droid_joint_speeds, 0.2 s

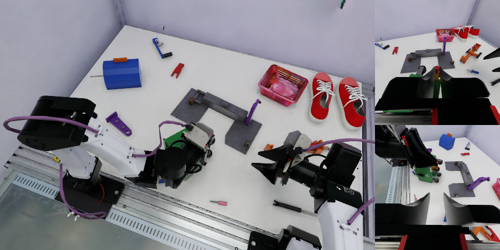R joints -5 46 27 -24 -75 -43, 185 -161 163, 26 95 -19, 96 -26 1, 38. L joints -78 91 31 57 -61 -2, 216 -12 154, 95 -31 -2, -31 -95 -1, 11. Camera -153 -67 800, 50 17 -85, 33 -94 1

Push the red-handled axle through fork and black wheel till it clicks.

[0.00, 0.00, 0.00, 0.00, 0.00, 0.00, 0.58, -0.01, 0.00, 0.00, -0.04, -0.07, 0.00, 1.00]
